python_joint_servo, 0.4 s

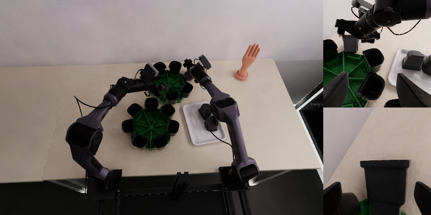R joints 20 149 -126 -21 38 85, 618 -149 85, 65 -3 -76, -62 -59 -52, 89. L joints -23 96 -73 -63 35 81, 399 37 263, 47 -73 -50, -85 -52 -4, 62. Camera -178 41 1010, 50 0 -86, -1 -100 -1
right.servo_j([0.343, 2.602, -2.198, -0.372, 0.670, 1.481])
right.gripper.move(0.089)
left.servo_j([-0.409, 1.673, -1.283, -1.092, 0.604, 1.411])
left.gripper.move(0.062)

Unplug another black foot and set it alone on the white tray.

right.servo_j([0.339, 2.686, -2.258, -0.390, 0.637, 1.486])
right.gripper.move(0.090)
